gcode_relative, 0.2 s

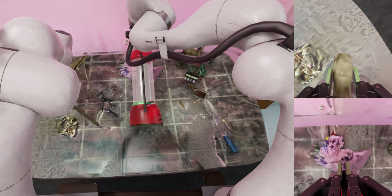R 705 -4 212, 34 -1 -94, 3 -100 2, 10. L 465 422 68, -46 35 -82, 60 80 0, 41. Camera 5 9 855, 51 -4 -86, -5 -100 1

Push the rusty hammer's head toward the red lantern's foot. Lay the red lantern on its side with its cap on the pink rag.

T1 G91 G1 X8.6 Y0.2 Z-16.6 A0.0 B0.0 C0.0 S0.0
T2 G91 G1 X0.0 Y0.0 Z0.0 A0.0 B0.0 C0.0 S0.9
